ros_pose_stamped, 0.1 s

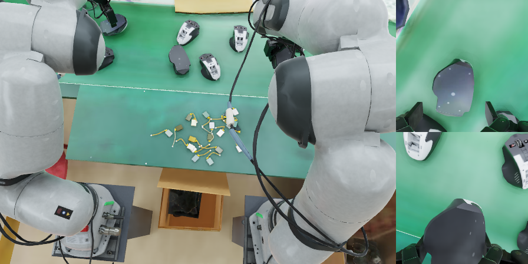R 547 -292 126, 0 0 -100, 33 -94 0, 73. L 697 353 81, -1 3 -100, -81 -58 -1, 89. Camera -28 -47 975, 31 2 -95, 8 -100 0
right_pose: {position: {x: 0.5469, y: -0.2917, z: 0.1262}, orientation: {x: -0.986, y: -0.168, z: 0.002, w: 0.000}}
right_gripper: {position: 0.0727}
left_pose: {position: {x: 0.6973, y: 0.3530, z: 0.0806}, orientation: {x: -0.889, y: 0.458, z: 0.008, w: 0.010}}
left_gripper: {position: 0.0892}

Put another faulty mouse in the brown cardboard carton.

right_pose: {position: {x: 0.5468, y: -0.2915, z: 0.1263}, orientation: {x: -0.986, y: -0.168, z: 0.003, w: 0.000}}
right_gripper: {position: 0.0449}
left_pose: {position: {x: 0.7053, y: 0.3477, z: 0.0797}, orientation: {x: -0.889, y: 0.459, z: 0.000, w: 0.000}}
